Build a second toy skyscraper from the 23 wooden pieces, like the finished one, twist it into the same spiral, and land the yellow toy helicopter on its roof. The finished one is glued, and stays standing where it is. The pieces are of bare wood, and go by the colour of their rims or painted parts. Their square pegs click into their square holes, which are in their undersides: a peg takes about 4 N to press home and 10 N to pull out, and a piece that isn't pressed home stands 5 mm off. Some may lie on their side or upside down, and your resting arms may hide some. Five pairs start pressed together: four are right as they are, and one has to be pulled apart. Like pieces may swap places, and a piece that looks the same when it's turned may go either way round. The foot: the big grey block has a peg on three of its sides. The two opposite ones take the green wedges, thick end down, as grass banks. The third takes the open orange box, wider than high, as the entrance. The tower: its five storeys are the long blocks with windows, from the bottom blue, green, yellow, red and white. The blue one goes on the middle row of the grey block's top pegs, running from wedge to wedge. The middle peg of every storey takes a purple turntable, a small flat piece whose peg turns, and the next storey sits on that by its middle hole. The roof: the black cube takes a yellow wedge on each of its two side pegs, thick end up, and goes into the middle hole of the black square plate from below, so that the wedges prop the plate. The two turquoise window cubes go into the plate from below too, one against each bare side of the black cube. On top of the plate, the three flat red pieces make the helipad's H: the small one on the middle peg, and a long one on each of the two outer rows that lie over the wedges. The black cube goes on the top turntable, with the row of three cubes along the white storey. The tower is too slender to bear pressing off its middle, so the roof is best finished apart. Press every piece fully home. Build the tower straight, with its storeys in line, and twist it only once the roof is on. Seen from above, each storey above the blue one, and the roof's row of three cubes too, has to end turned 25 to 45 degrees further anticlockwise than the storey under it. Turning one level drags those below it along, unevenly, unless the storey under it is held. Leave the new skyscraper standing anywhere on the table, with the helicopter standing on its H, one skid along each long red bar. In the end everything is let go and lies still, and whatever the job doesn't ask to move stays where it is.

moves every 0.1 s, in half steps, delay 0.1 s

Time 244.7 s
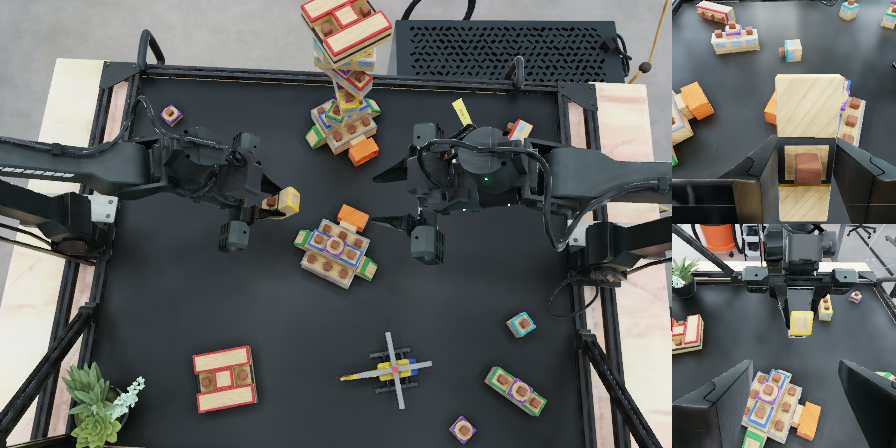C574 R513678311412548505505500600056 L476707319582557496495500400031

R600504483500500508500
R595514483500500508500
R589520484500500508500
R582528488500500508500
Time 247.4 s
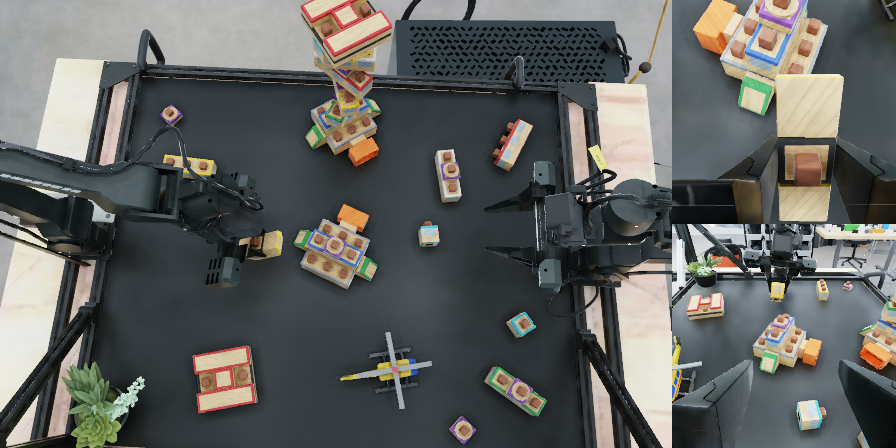C574 R553691304406533505505501600056 L465722302556582486493488401031

L402556441504504557490
L399544453511502554490
L401534466516502550490
L410524479518502544490
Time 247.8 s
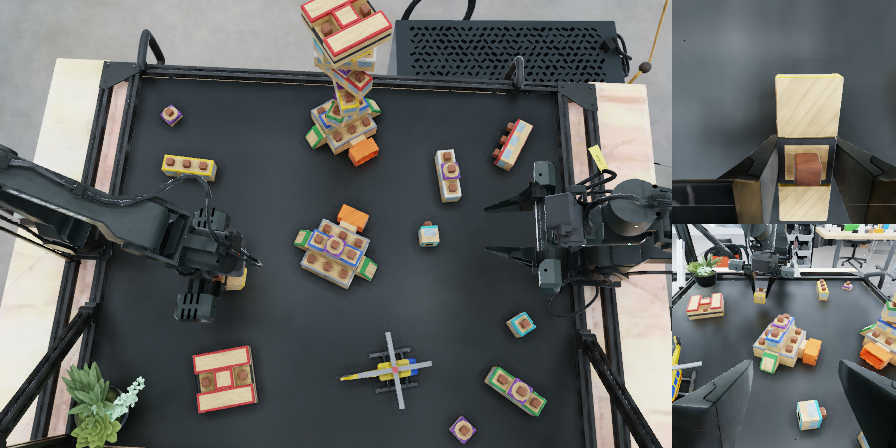C574 R553691304406533505505501600056 L445732291521597489495490401031

L424514489516502535490
L443506496514502524490
L468502498511502515490
L487502501505500505490
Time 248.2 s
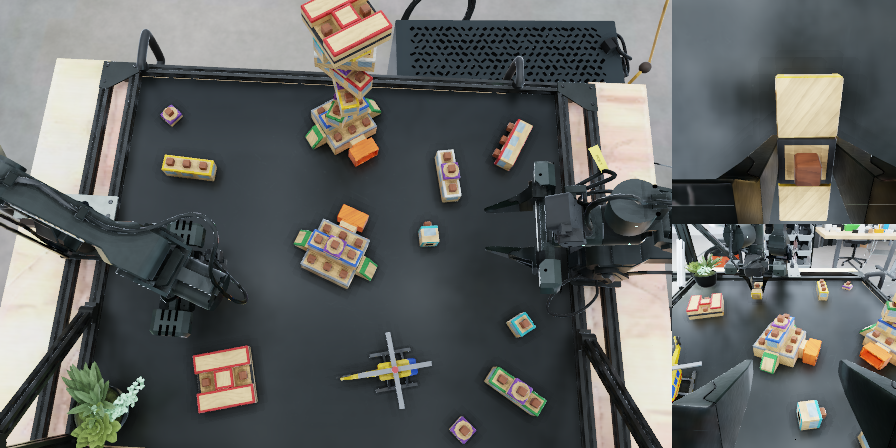C574 R553691304406533505505501600056 L432734288499600499494499400031

hold
hold
hold
hold
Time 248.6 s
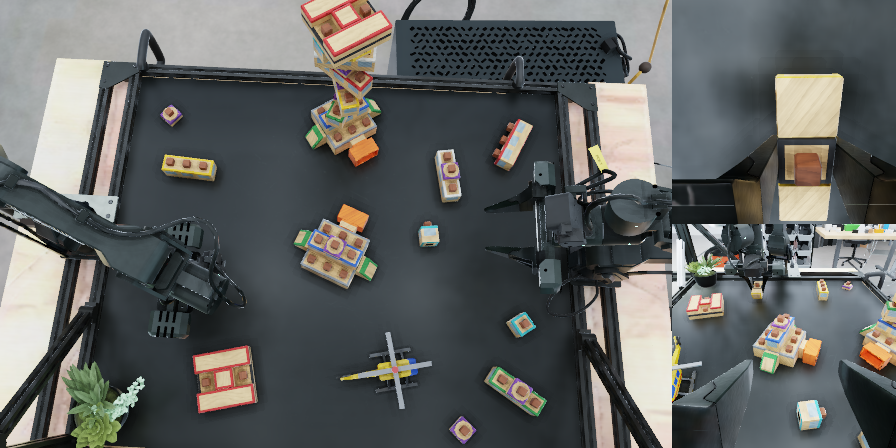C574 R553691304406533505505501600056 L431735288498600501494501400031

L498504499
L498508499
L500510500
L500506500
L498508501
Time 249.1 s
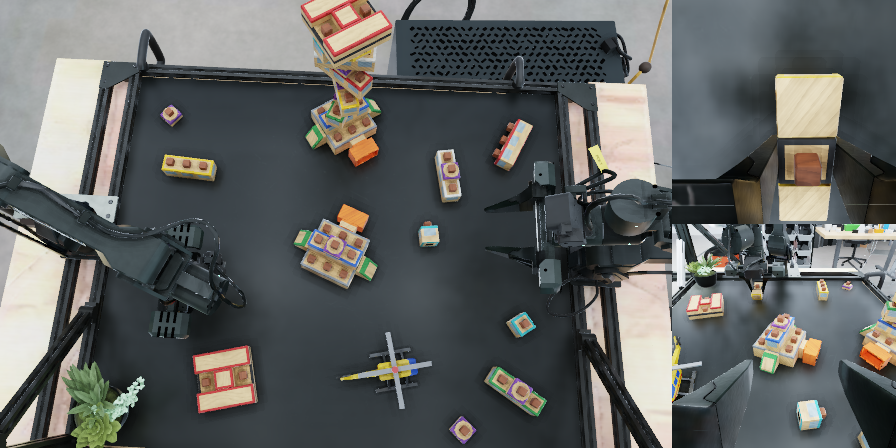C574 R553691304406533505505501600056 L431736288498600501495501400031

L500510500
L500512500
L500506500
L498502501
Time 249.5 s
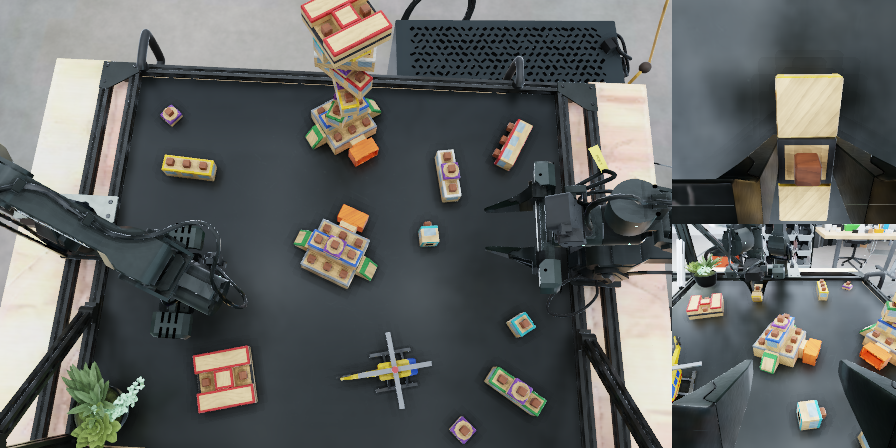C574 R553691304406533505505501600056 L431737288498600501495501400031

hold
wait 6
L500500500500500500527
L500500500500500500527
L499502502500500500524
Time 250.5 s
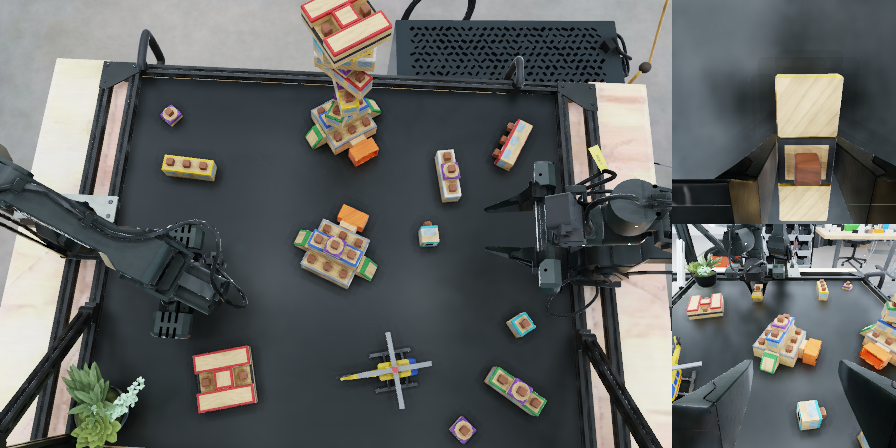C574 R553691304406533505505501600056 L431737288498600501495501400042

L501500498500500500506
hold
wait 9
L500488500
L498478501
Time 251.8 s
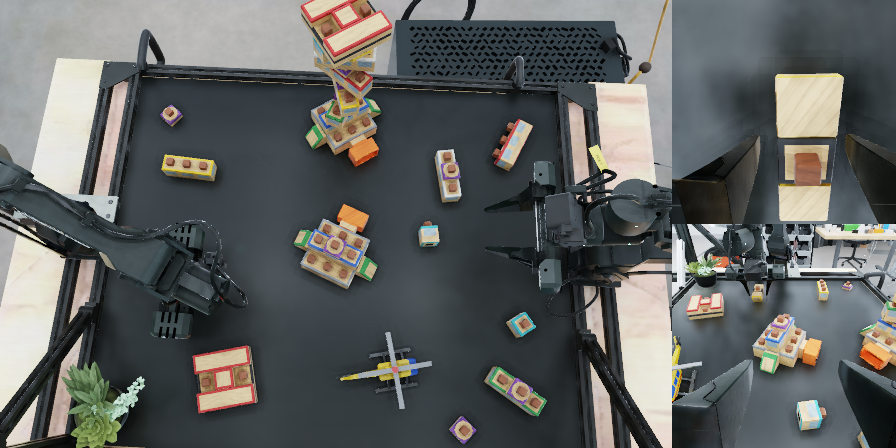C574 R553691304406533505505501600056 L431737288498600501495501400056

L502470501
L500470500
L500470500
L500476500
